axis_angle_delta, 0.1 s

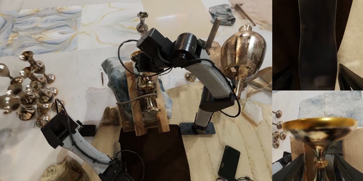R 183 -20 391, 46 41 -79, 18 -91 -37, 45. L -206 106 27, 0 0 -100, -6 100 0, 64. Camera -197 7 886, 47 0 -88, -2 -100 -1

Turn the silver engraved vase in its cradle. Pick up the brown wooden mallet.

right position: 0.0 0.0 -0.1; rotation: 0.64 0.65 0.41 0.1; gripper: 4.4
left position: 0.2 0.2 0.0; rotation: 0.81 -0.58 0.04 0.5; gripper: 6.3
